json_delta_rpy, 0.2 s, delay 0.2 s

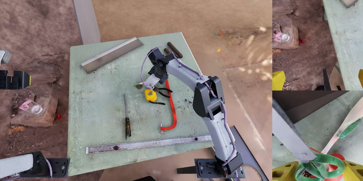R 486 -141 27, 31 2 -95, 61 76 21, 52. L 278 441 313, 48 1 -88, -1 -100 -1, 94. Camera -26 -18 782, 49 0 -87, 0 -100 0

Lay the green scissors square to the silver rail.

{"right": {"position": {"x": -1.1, "y": -0.8, "z": 18.4}, "rotation": {"roll": -0.1, "pitch": 0.1, "yaw": 0.0}, "grip": 0.13}}
